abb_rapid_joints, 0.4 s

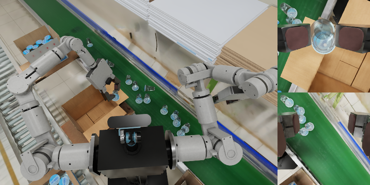R joints -145 -102 99 104 10 147 -158, 260 -511 439, 30 -1 -95, -3 -100 0, 101. L joints -36 71 26 -67 35 -85 -102, 445 105 308, -11 -34 -93, -87 49 -8, 8. Camera -196 -26 1313, 54 -2 -84, -7 -100 -2
T_ROB_R: MoveAbsJ [-144.6,-101.8,99.0,104.5,10.1,147.4,-157.8], vmax, fine, tool0;
T_ROB_R: g_MoveTo 101.0;
T_ROB_L: MoveAbsJ [-36.1,71.2,26.4,-67.0,34.6,-84.8,-101.9], vmax, fine, tool0;
T_ROB_L: g_MoveTo 7.7;

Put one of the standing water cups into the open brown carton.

T_ROB_L: MoveAbsJ [-38.2,55.0,18.3,-81.8,48.9,-97.7,-87.2], vmax, fine, tool0;
T_ROB_L: g_MoveTo 0.5;
